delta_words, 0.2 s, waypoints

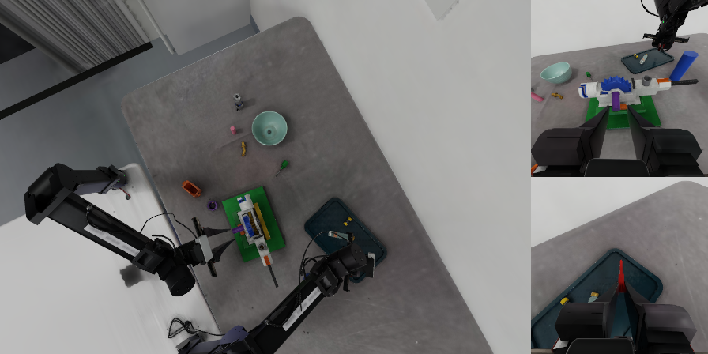R 299 874 -168, 69 73 -3, -10 6 -99, 8. L -112 804 -89, 79 52 32, 33 8 -94, 28. Camera 936, 0 99 11, 100 0 0

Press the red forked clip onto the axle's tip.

R left 17 up 35 away 5 tipaway 9 cw 3 tipleft 5 close 8 L left 14 up 24 near 3 ccw 2 tipright 1 open 1
